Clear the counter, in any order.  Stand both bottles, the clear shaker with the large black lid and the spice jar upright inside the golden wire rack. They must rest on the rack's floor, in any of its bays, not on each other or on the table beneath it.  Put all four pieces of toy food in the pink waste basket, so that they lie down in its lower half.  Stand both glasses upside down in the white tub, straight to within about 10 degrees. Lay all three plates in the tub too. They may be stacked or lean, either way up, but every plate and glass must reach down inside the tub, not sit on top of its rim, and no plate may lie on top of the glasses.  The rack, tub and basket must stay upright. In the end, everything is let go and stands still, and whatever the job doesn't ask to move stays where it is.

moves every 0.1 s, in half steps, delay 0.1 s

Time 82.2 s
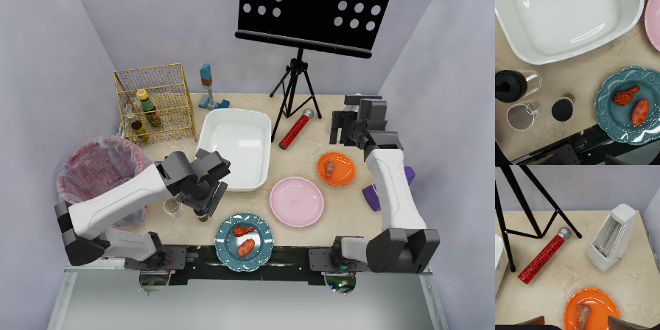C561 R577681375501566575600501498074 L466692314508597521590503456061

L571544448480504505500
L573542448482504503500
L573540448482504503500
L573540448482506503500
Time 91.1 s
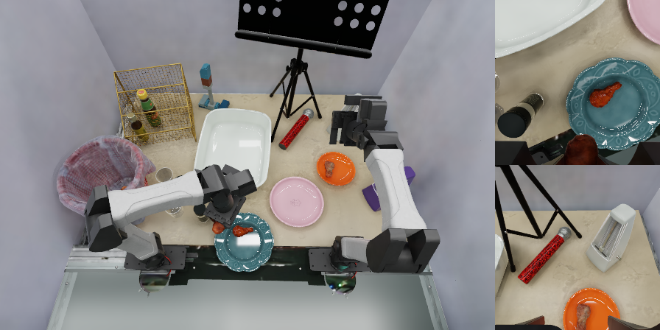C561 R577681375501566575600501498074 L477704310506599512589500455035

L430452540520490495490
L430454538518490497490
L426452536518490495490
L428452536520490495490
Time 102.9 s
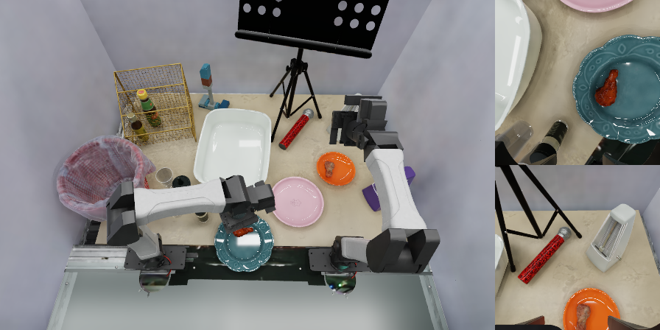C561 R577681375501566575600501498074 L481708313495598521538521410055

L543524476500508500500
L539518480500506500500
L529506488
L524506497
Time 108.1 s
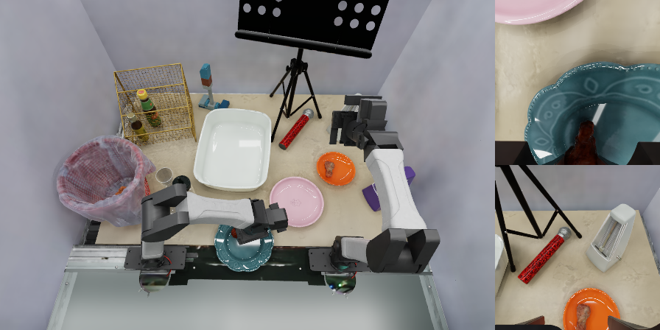C561 R577681375501566575600501498074 L489733311491598519530521407034

L486370527511484475490
L470366538514478469490
L449376545516470469490
L435388546518466471490
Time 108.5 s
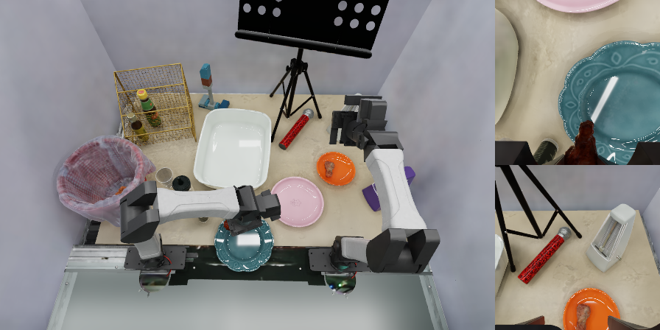C561 R577681375501566575600501498074 L483717314495598521538521410034

L420398543519464475490
L408408541519462479490
L404414540519462479490
L402416540519462479490
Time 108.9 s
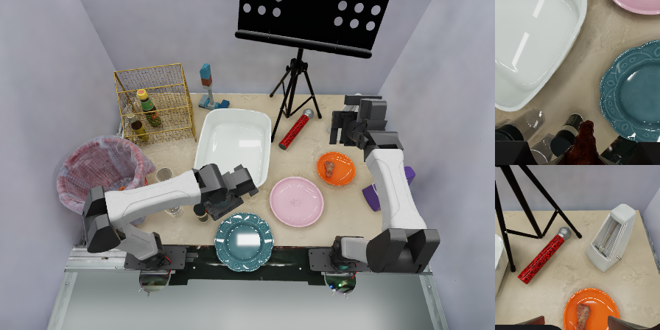C561 R577681375501566575600501498074 L469701322501596528557522421034

L400418536519462479490
L398418534519464479490
L400414534521466479490
L404408534523468479490
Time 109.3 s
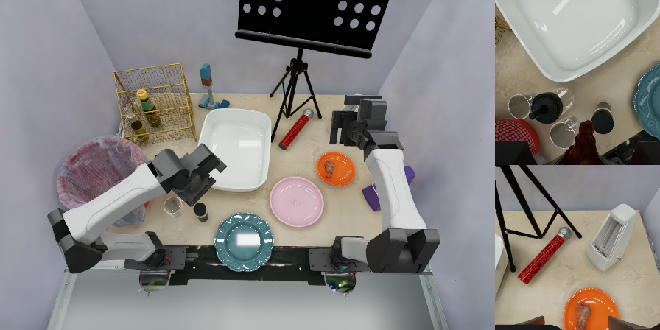C561 R577681375501566575600501498074 L451691328501594535577522440034

L406406531525470477490
L405408525525472477490
L413420519523476481490
L427430512521482483490
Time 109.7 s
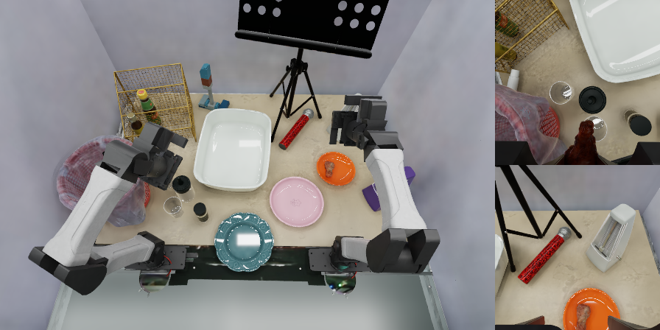C561 R577681375501566575600501498074 L433679335499589546591519464034

L438442510519488485490
L440448509519488485490
L439450512521486485490
L447452513523488487490
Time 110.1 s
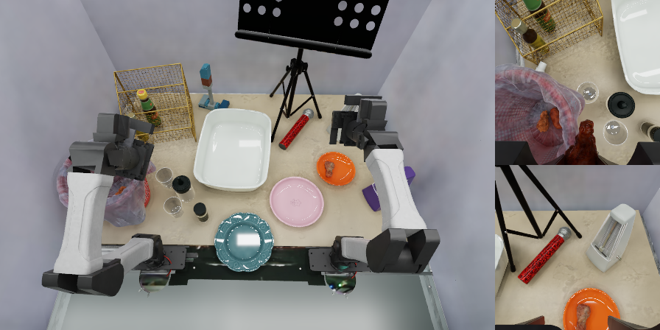C561 R577681375501566575600501498074 L418673337496586550597515482034

L445456517523490489490
L441460519523488489490
L439464522523488489490
L439468522523488489490
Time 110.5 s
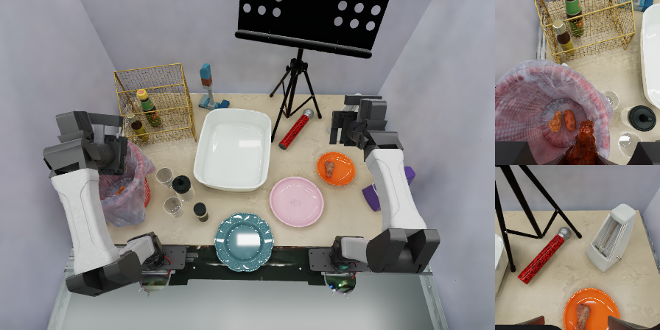C561 R577681375501566575600501498074 L405670339493583556600509499034

L437472520524488491490
L443472519524490493490
L449486519522490493490
L451500519522490493490
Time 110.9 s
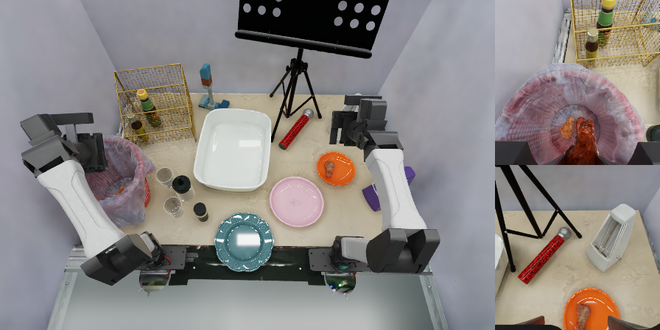C561 R577681375501566575600501498074 L394670341490579560599504511034

L473534514510496491490
L498566506495502490490
L512562503491504490490
L512560501490502495490
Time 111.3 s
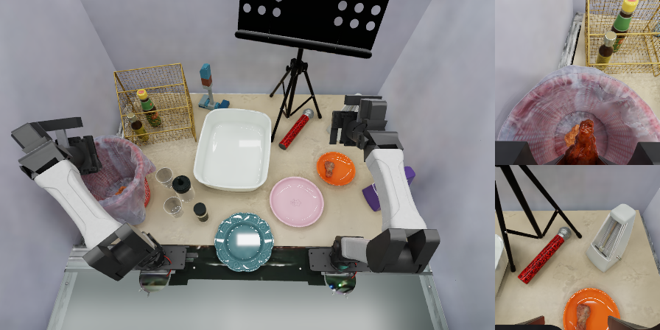C561 R577681375501566575600501498074 L386677344490577563598499517034

L510564501490502497490
L512572501486502497490
L510576499486500497490
L508576502488500499490
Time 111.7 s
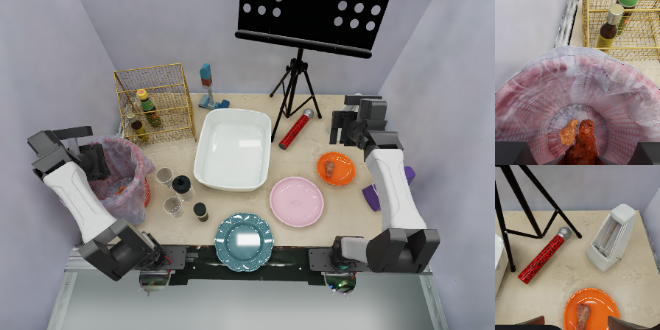C561 R577681375501566575600501498074 L387690344493581558599497516034

L510576499488498499490
L510578497490498499490
L510578497492498498490
L510578497492498496490
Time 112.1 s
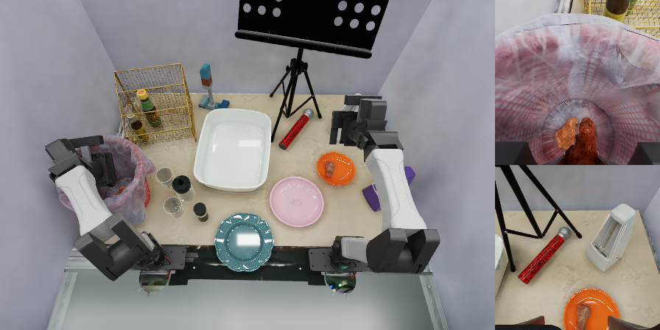C561 R577681375501566575600501498074 L387704344494584554599497516034

L512572499492500496490
L510562501494500496490
L510552501
L510540501
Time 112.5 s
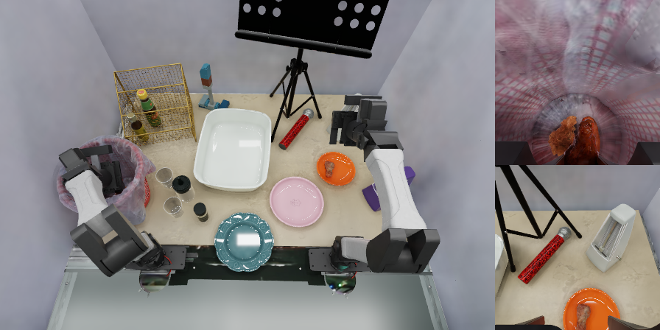C561 R577681375501566575600501498074 L387718344496586550599496516034

L510522501
L508516502498500500490
L506516504
L506518504498498500490
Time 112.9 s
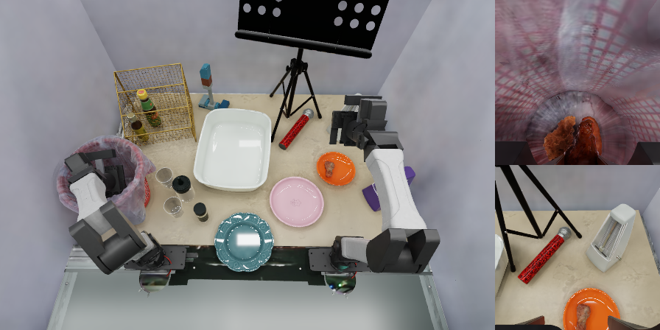C561 R577681375501566575600501498074 L388723344496587550599495516034

L508516502
L506512504498500498490
L506512504
L506512506
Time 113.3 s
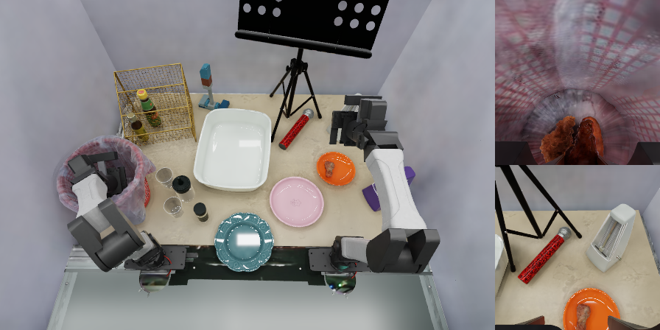C561 R577681375501566575600501498074 L388726343496587549599495516034

L506508504498500500490
L506502504
L506498506
L504496506
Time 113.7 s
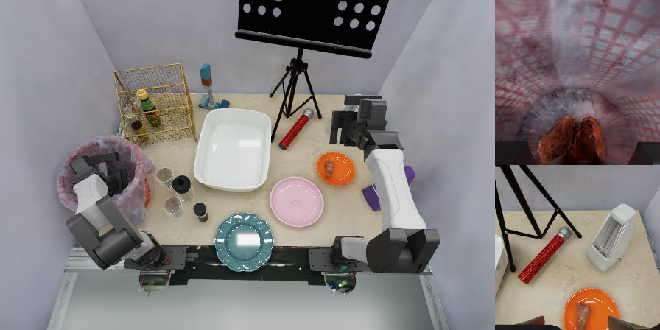C561 R577681375501566575600501498074 L388728343497588548598494516034

L504496506
L504496506
L504496506
L504494506
L504494504
L500494502
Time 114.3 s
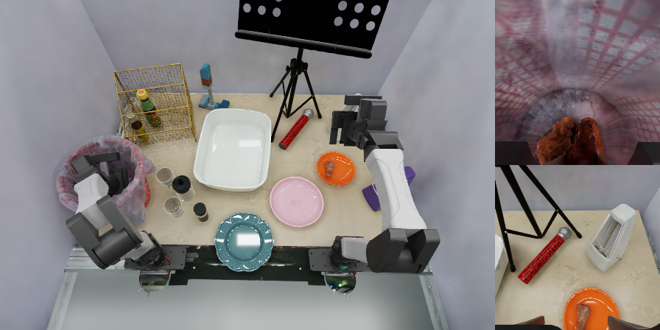C561 R577681375501566575600501498074 L389729344497588547599495516034

L500494502
L500494502
L500494502
L500494502
L500494502
L500494502
L500494502
L500494502
L500496502
L498496502
L498496502
L498496502
L498496502
L498496502
L498496502
L498496502
L498496502502500502520
L498496502502500502520
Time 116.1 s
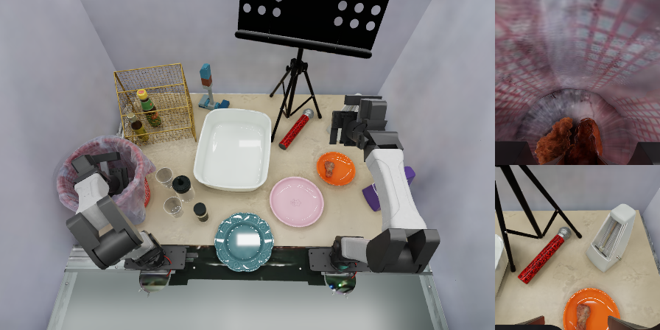C561 R577681375501566575600501498074 L389728344497588547598495517034

L500498500500500500519
hold
L500476500502500500500
L498450500
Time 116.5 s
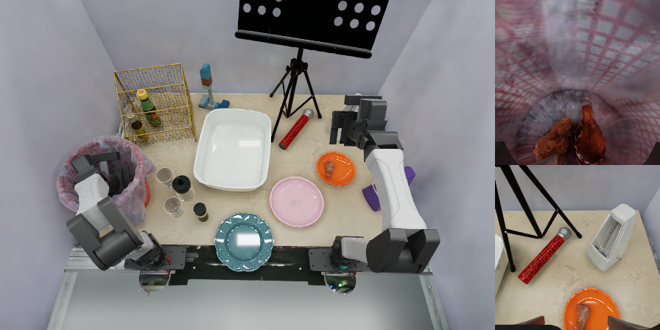C561 R577681375501566575600501498074 L389728344496588548598495517054

L492422506508500504500
L483402517515500509500
L485408513512500507500
R487502489502496496500 L489410511510500505500
